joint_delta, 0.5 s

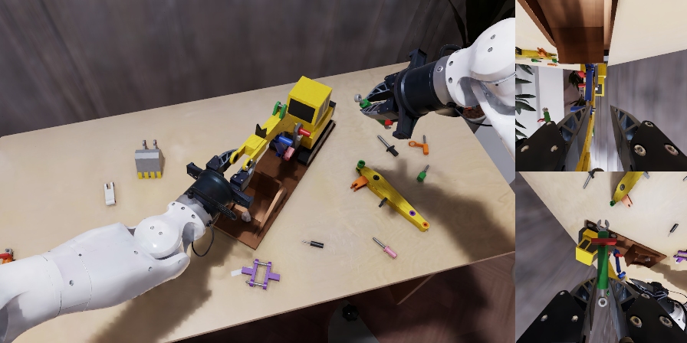R joints -56 -36 76 -105 174 -47 -73, 507 -236 289, 55 36 -76, -81 48 -35, 16. L joints 14 -53 31 -90 101 31 -13, 536 -16 160, 69 -71 -15, 71 70 -1, 29. Camera 84 62 819, 52 -12 -84, -23 -97 0

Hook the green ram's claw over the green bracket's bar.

R477351602487451449500484 L500500500500500500500501
